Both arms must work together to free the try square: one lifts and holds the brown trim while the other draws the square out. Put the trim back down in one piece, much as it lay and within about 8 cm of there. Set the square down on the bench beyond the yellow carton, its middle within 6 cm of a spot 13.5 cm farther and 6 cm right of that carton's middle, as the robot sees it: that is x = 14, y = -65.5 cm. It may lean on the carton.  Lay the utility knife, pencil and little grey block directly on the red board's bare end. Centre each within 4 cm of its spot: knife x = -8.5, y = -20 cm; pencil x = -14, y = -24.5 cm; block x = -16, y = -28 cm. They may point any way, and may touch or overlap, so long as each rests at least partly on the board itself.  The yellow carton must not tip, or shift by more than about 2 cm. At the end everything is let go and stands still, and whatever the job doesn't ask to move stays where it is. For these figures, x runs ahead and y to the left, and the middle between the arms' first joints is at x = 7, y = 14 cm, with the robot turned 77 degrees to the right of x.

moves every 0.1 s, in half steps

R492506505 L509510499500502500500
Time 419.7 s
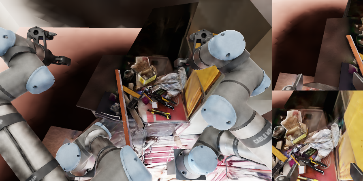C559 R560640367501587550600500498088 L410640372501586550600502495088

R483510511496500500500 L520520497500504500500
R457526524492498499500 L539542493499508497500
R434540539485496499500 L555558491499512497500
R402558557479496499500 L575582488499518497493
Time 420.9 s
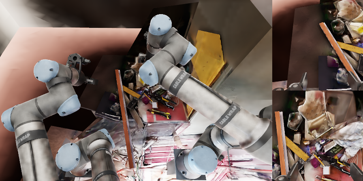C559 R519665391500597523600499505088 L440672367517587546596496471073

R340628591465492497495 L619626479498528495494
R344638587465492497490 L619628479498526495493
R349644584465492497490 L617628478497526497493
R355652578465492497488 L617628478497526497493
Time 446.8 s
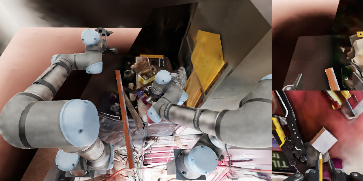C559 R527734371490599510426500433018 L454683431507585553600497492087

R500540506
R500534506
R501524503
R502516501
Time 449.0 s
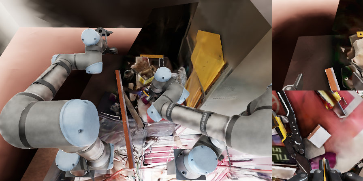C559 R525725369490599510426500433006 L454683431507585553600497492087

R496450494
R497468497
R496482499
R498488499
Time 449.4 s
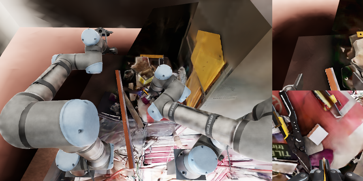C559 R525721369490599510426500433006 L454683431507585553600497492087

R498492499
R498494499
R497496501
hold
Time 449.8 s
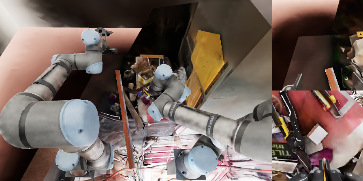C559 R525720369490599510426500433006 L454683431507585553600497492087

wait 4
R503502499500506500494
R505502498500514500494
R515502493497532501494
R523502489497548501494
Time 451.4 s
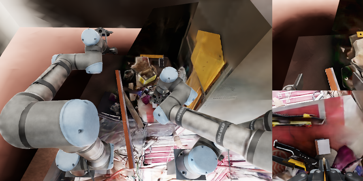C559 R535720364496599510402494517006 L454683431507585553600497492087

R556502476492624505494
R558504477492624505494
R559506475492624505494
R560508476492624505494
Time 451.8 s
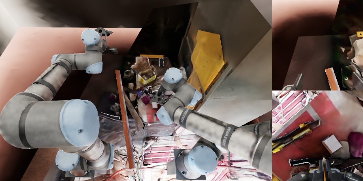C559 R542720361498600509424493564006 L454683431507585553600497492087

R562512476492624505494
R565516475492624505494
R569522477492624505494
R573528476492624505494
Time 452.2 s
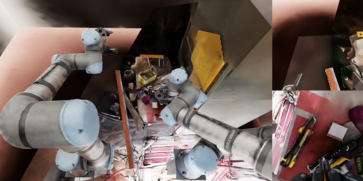C559 R550722359500600506466495594006 L454683431507585553600497492087

R581540477492624505494
R588552475492624505494
R591566479492616505494
R596578478492610505494
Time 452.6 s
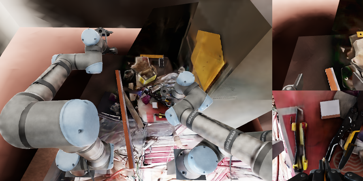C559 R560728356499600502516498599006 L454683431507585553600497492087

R584590480494584504494
R571598482495560502494
R550590487497536501494
R534580489497520501494
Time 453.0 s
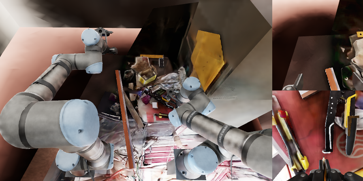C559 R568738355499600501544500590006 L454683431507585553600497492087

R520560493500510500494
R511546493
R506530496
R503520497
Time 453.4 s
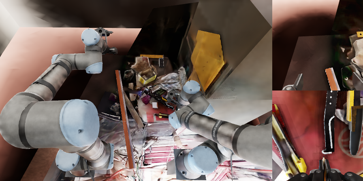C559 R570744354498600501546500589006 L454683431507585553600497492087

R503510497500500500514
R503506497500500500510
R503504497498500499510
R503502497498500499510
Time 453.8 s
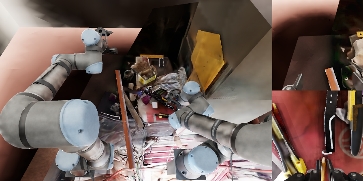C559 R570745354498600501546500589016 L454683431507585553600497492087

hold
hold
hold
hold
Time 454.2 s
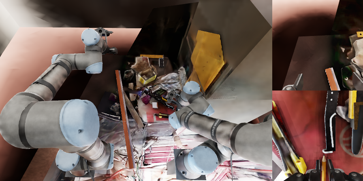C559 R570745354499600500546500589016 L454683431507585553600497492087

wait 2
R497490503
R495480502
R490450503
R484424503
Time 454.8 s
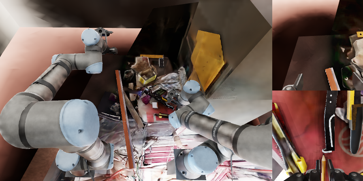C559 R570743354499600500546501589016 L454683431507585553600497492087

R469412503500498500500
R458408503500496500500
R421424507499488497500
R386438508498480495500
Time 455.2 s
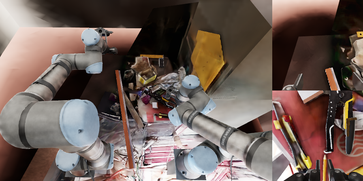C559 R565733355499600500545501589016 L454683431507585553600497492087

R348458511495470490506
R322472514494462487506
R304482516493458485508
R293488516493456485508
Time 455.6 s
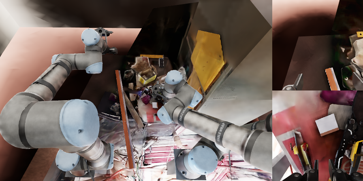C559 R545729357504600497532501595021 L454683431507585553600497492087

R289492517493456485506
R289494517493456485505
R304494516495458485505
R318496513494462487505
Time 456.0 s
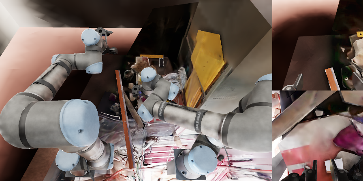C559 R520727359511599496514503599027 L454683431507585553600497492087

R346496511495466490500
R371498509495472490500
R401498508496478492500
R428500505498484495500
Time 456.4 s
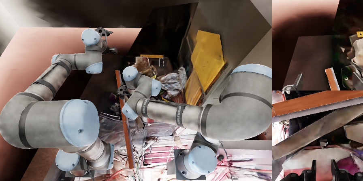C559 R504727360515599495502504600029 L454683431507585553600497492087

R454500504500490496500
R471500502499494497500
R485500501
R492500499
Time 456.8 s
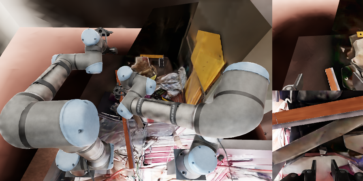C559 R499727361517598495499505600029 L454683431507585553600497492087

R496500500
hold
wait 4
R500514500
R500526500500498500500
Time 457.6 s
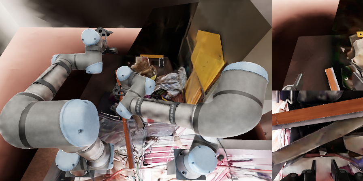C559 R499727361517598495498505600029 L454683431507585553600497492087

R502554501
R504578500
R506582500500496500500
R507578498
